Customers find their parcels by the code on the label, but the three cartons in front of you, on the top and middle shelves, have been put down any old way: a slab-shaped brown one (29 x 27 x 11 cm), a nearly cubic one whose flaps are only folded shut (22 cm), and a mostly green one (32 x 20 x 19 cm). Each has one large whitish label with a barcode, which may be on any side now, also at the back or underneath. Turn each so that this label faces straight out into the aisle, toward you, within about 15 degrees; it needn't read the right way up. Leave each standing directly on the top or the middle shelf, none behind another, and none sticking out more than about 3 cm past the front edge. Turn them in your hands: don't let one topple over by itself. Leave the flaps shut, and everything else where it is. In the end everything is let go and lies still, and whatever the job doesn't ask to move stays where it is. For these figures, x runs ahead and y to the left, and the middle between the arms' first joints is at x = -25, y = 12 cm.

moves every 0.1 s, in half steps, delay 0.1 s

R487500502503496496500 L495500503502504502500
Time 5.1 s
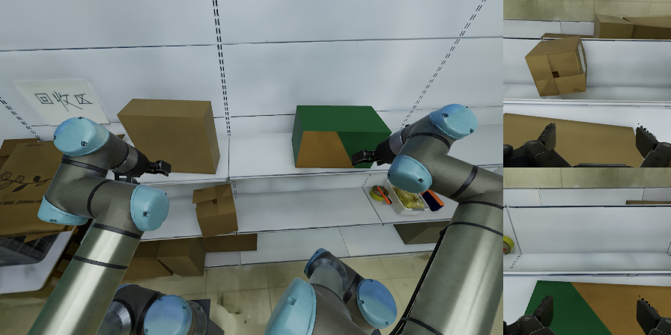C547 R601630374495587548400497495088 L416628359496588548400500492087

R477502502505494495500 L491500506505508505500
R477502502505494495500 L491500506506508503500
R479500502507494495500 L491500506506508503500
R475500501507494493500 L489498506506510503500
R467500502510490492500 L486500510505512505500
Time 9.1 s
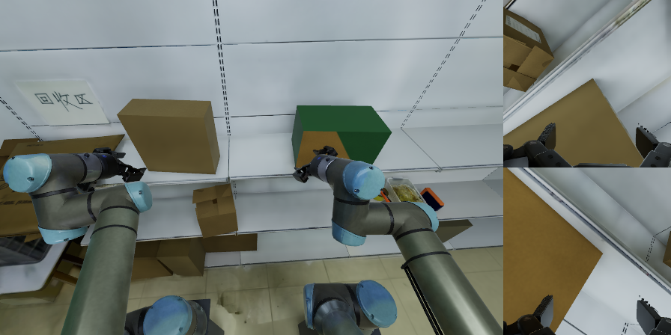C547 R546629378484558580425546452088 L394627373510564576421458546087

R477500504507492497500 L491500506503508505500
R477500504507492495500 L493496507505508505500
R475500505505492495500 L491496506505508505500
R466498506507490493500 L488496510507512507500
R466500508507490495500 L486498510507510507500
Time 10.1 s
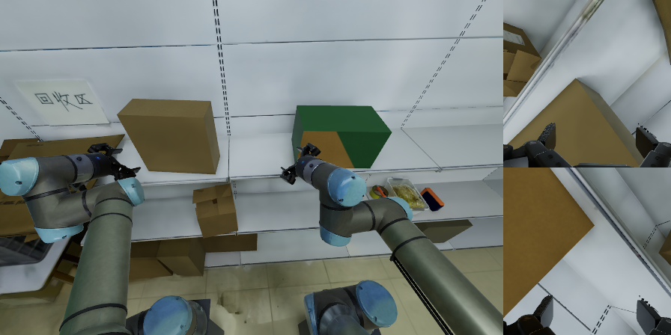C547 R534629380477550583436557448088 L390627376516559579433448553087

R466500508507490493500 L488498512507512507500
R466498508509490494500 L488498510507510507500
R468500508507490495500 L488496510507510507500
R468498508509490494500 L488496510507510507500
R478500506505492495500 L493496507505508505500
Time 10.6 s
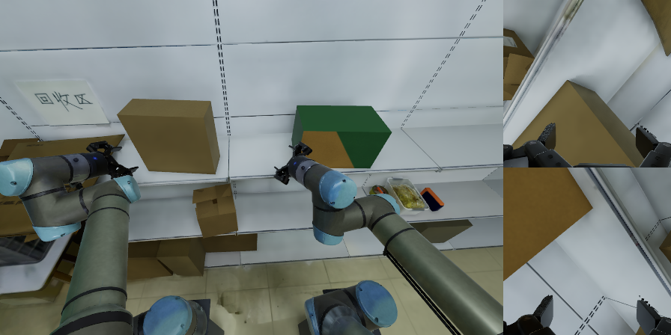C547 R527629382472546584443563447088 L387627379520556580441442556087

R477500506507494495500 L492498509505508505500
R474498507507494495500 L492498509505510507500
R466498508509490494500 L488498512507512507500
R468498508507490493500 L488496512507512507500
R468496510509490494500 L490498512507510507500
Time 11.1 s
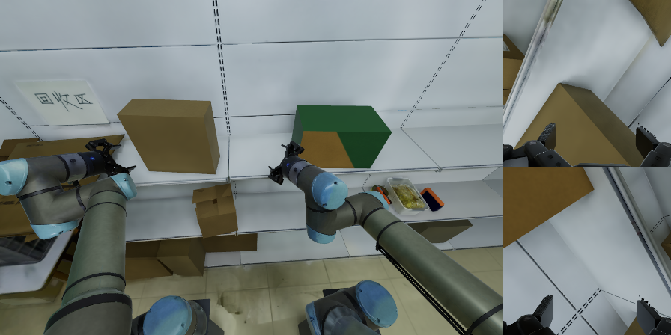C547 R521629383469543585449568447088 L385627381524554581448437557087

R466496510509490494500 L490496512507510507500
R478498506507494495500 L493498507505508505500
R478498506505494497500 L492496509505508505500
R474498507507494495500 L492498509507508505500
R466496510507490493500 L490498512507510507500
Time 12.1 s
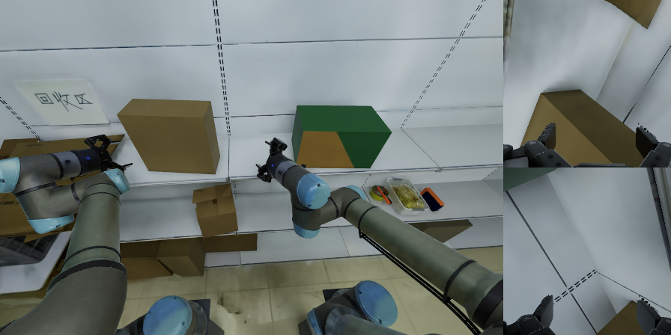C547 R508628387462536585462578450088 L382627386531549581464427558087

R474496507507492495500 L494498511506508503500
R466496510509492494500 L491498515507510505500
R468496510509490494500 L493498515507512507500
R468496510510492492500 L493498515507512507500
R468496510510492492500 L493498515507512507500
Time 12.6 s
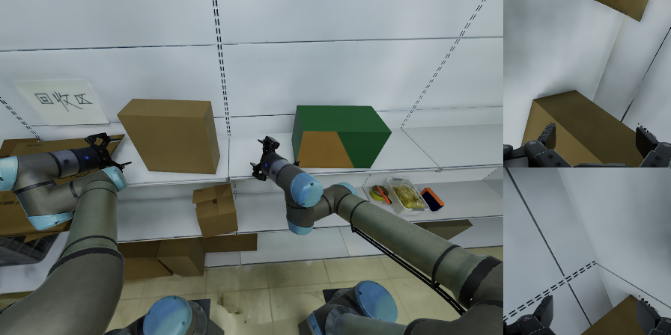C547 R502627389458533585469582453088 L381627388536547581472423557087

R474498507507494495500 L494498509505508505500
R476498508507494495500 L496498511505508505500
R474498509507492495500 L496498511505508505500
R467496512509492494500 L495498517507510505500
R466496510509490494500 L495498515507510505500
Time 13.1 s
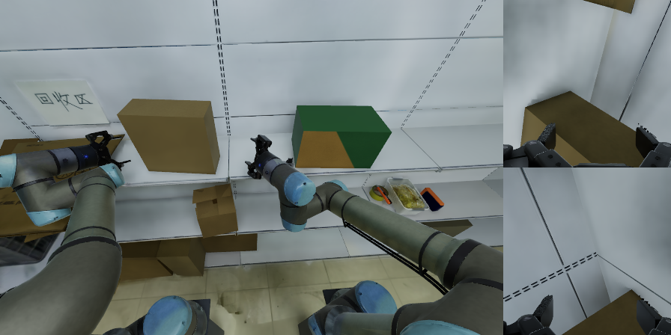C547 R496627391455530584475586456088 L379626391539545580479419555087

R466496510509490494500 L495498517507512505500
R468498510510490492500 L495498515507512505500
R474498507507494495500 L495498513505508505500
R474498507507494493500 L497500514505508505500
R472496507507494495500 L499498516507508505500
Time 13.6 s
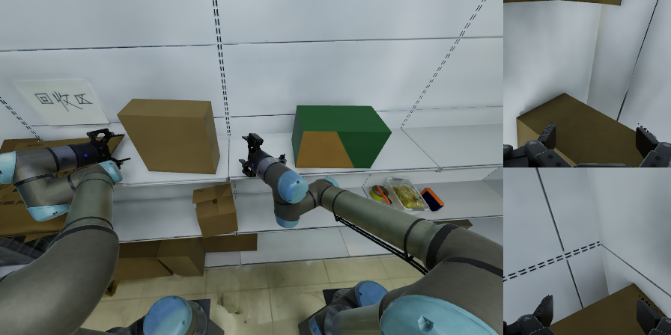C547 R489627393452527583482590460088 L378626394544543579486416553087

R468496510509492494500 L501498518507512505500
R468496508507492493500 L499498516507510503500
R472498509507492493500 L499498516506510503500
R474498507507492495500 L499500514506508503500
R477500506507494495500 L499498514505508505500
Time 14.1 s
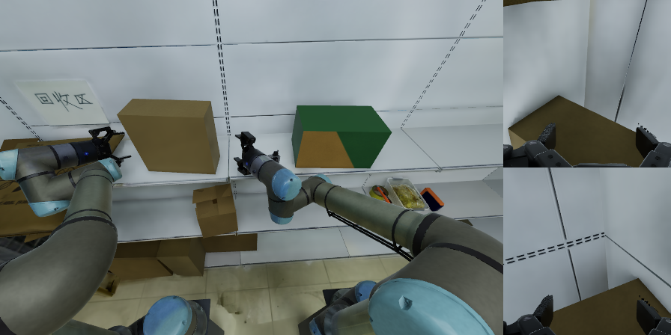C547 R483626395448524582489593465088 L378626398549540578493413549087

R479496504507494495500 L500500512505506505500
R485498503505496497500 L500498508504504503500
R487498504 L502498509504504501500
R487498504502498498500 L502498509504504501500
R485498503505496497500 L502498511504506503500
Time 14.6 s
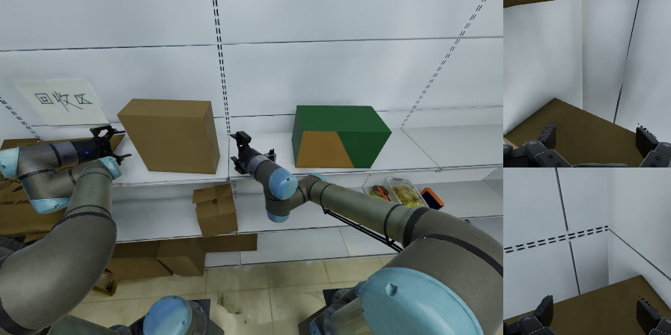C547 R479626396446523581491594468088 L378626400551539577497411546087

R487498504505496497500 L502498509
R487498504504496499500 L502498509502504502500
R487498504502498498500 L502500509
R487500502502496498500 L500498508504504501500
R489500502 L501498506
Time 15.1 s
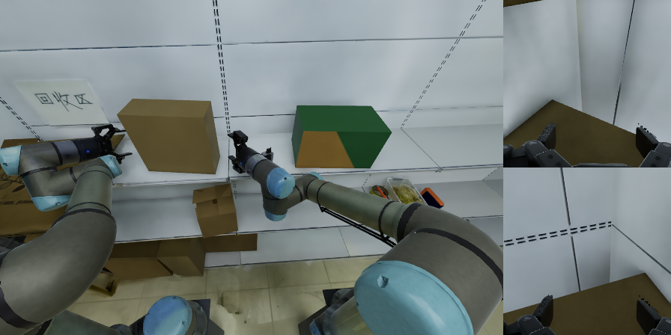C547 R477626397445522580494595470088 L379626402552538576499411545087

R491500502502498498500 L501498506504504501500
R493498503 L499498504
R494498501502498498500 L501498506
R494498501 L501498504502502502500
R494498501502496498500 L501500504
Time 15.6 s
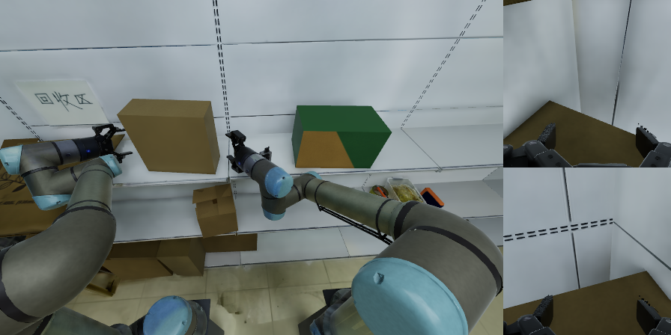C547 R475626397443521580496596471088 L379626403553537576500410544087

R493500503 L501500504
R493500503 L501500504500502500500
R493500503502500498500 L501498506
R494498501 L501498504502504500500
R492498500502498498500 L501498504
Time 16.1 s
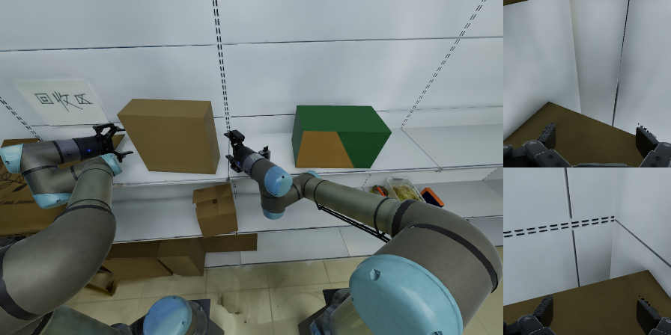C547 R474626397443521580497596473088 L379626404554537575502410543087

R493498503 L501500504
R493498503502498498500 L499500504502502502500
R495500503 L499500504
hold
hold
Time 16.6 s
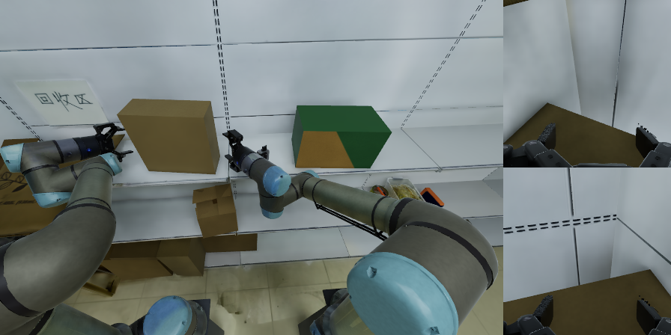C547 R473626398443521579498596473088 L379626404555537575503409542087

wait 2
R490500500 L512498500
R482500501 L520500502
R475500501 L526500501
R479500502 L522500500
R481502503 L521498498
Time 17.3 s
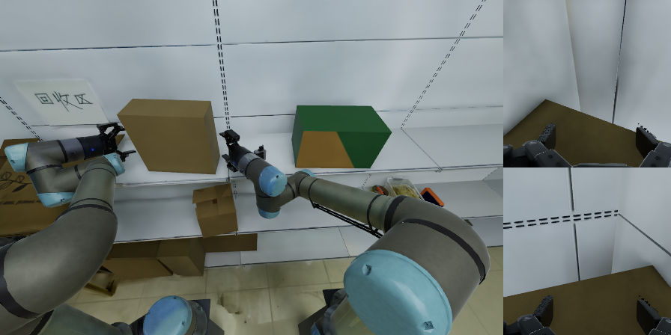C547 R469625398442520579498597474088 L383626404555537575503409542087

R483502503 L518500499
R484502501 L516500499
R486502501 L514500499
R486502501 L513498498
R487502502 L512500500
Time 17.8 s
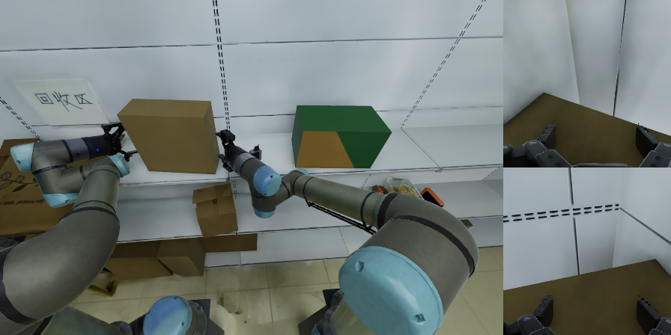C547 R466626398442520579498597474088 L386626404555537575503409542087

R490500500 L510500500
R492502500 L510500500
R492502500 L509498498
R491502502 L508500500
R492500500 L506500499
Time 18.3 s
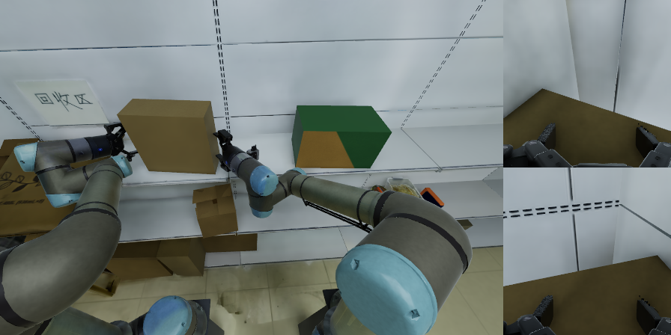C547 R464626398442520579498596474088 L388626404555537575503409542087

R494500501 L506500499
R494502501 L506500499
R496502501 L504500499
R496502501 L504500499
R496502499 L504500499
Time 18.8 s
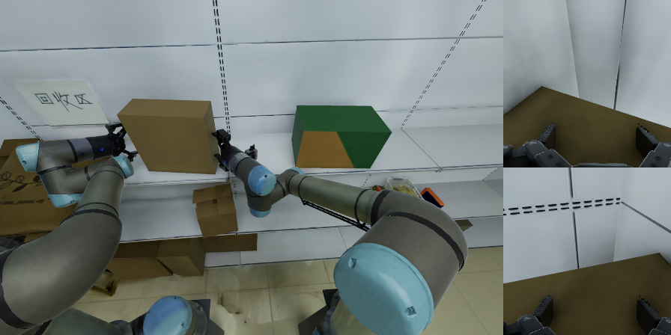C547 R463626399442520579498596474088 L389626404555537575503409542087

R494500501 L506500499
R494502501 L506500499
R494500501 L507498497
R494502499 L507498497
R492500499 L506498499
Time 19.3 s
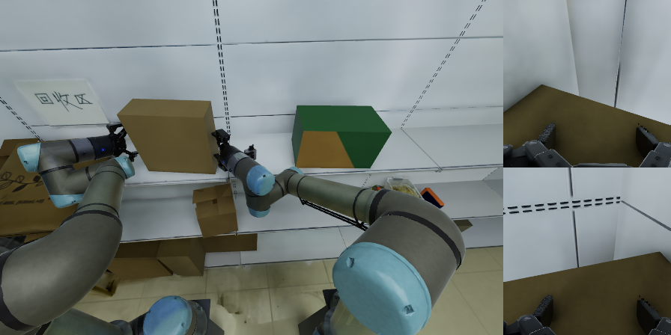C547 R462626399443520579498596474088 L390626404555537575503409542087

R492502499 L508500500
R492500499 L508500500
R493500497 L508500500
R493500497 L508498500
R493500495 L508498500
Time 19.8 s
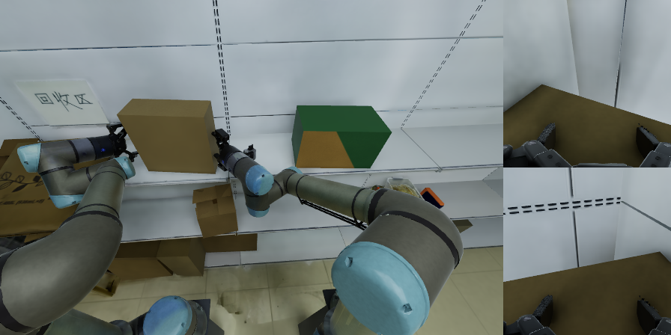C547 R462626399443520580498597474088 L390626404554537575503409542087

R493500495 L508498500
R493500495 L508498500
R493500495 L508498500
R493500495 L508498500
R493500495 L508498500
R495498495 L506496499
R497494495 L504492499
R497484495 L506482499
R497474495 L506472499
R503468494487498502500 L511468494490500500500
R507470493479496502500 L516470491480500500500
R514472488469496504500 L523470484469498502500
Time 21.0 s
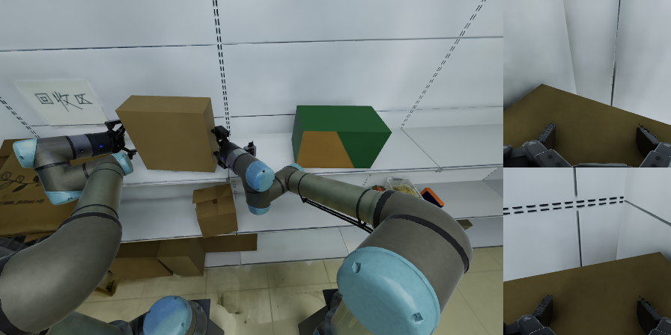C547 R463621399443525578498595467088 L391622404554542573503412548087

R517474487467494504500 L524472480467498502500
R510482490477496502500 L519482485477500502500
R503490494490498500500 L511490494492502500500
R496500497 L504498501
R497500495 L506498501
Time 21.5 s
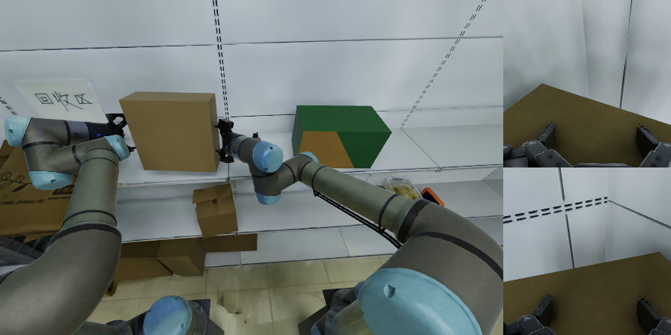C547 R465618398442536573497589454088 L394618401553553567504420560087

R495500495 L504500499
R495498495 L504498499
R497498495 L504498499
R496500497 L504498499
R494498497 L504498499
R504494491487496502500 L512492492488498500500
R513488486475494503500 L519488483475498501500
R513488486477496504500 L519486485477498502500
R512490488477496504500 L517490483477498502500
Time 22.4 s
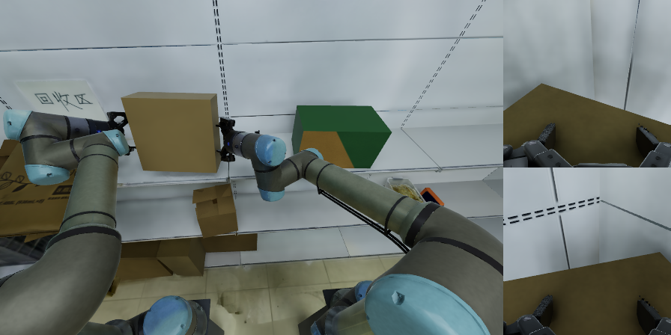C547 R467617396440543567497583445088 L396617399552560561503427569087

R513494486473496501500 L518492481473498501500
R519492483463494501500 L525490474465498502500
R517496483463494501500 L525494474463498501500
R517502483461496503500 L525502474463496501500
R518504481461496503500 L525506476461496501500
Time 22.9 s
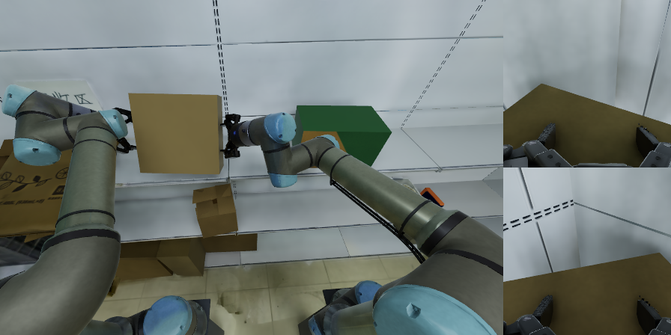C547 R471617394438558553499567426088 L399616394550574545502447585087

R518510481461496503500 L524514478462496499500
R517514483463494503500 L524518480462498499500
R510510490473496501500 L517514485474498499500
R510512492475496501500 L516516489476498499500
R510518492473498501500 L516520489474498499500
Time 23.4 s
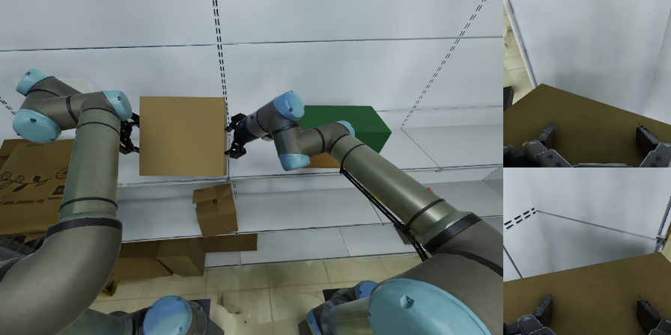C547 R475620391436569535500546411088 L403620390549583527499470595087

R512522490471498501500 L518522489472500499500
R510522492471498501500 L516522489472500499500
R509526494471496501500 L516526491472498499500
R509528494469496500500 L516528491469498500500
R509528496471498501500 L516530493472498499500
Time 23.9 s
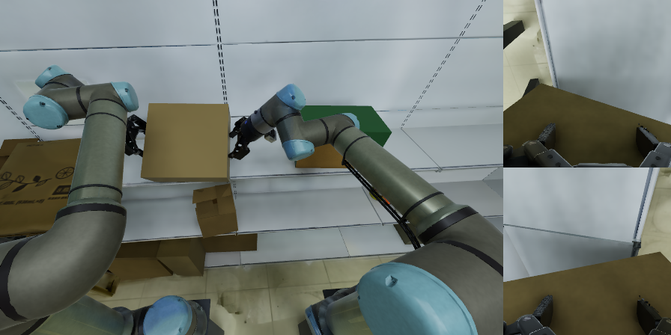C547 R478626389436575517502524403088 L406626388549587508498493600087

R509528496472498499500 L513528494472500499500
R509530498471498501500 L515530495472500499500
R505520497480498500500 L511520496480500500500
R504520499482500501500 L511522498482498499500
R504518499482498501500 L511520498482498499500
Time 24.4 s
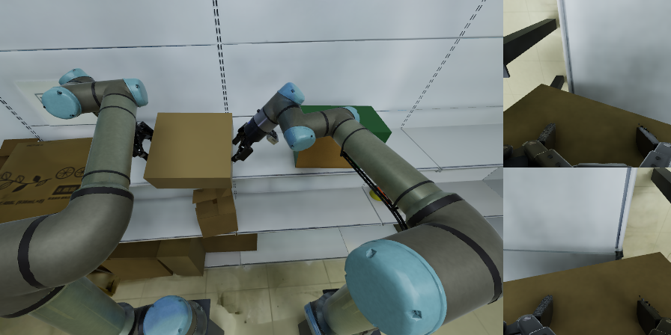C547 R480632389436577503503506400088 L408631386549587492497511599087

R506522501478498500500 L513524498478500498500
R504520501480498500500 L511522498480500498500
R502514500486500501500 L508514500486500499500
R502512500486500501500 L508512501486500499500
R502510500486500501500 L508512501486500499500
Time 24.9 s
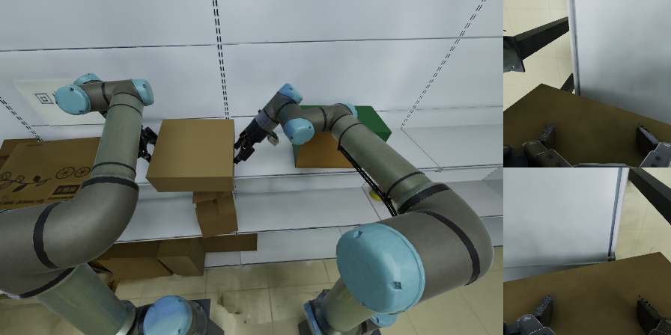C547 R481636389437577491503491400088 L410636386550585480496525597087

R504514503482498501500 L508516501482500499500
R504512503484498501500 L508514500484498499500
R504510503486498499500 L508512500486500499500
R502508500490500500500 L508508500488500498500
R500508500492500500500 L506508501492500499500
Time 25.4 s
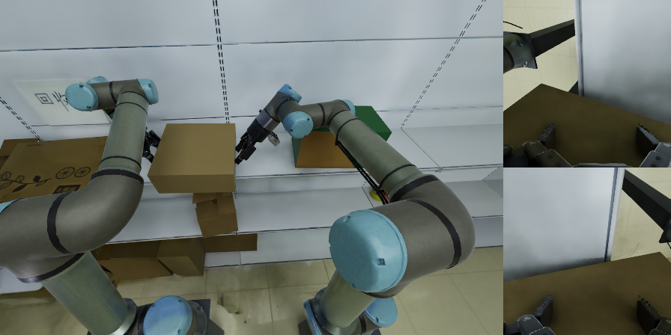C547 R483639390437576482504480402088 L411639386550581470496536593087

R500508502494500501500 L506508501
R498508502 L504508501496500499500
R500506502496500501500 L504508501
R498506500 L504506501496500499500
R500508500496500501500 L504508499
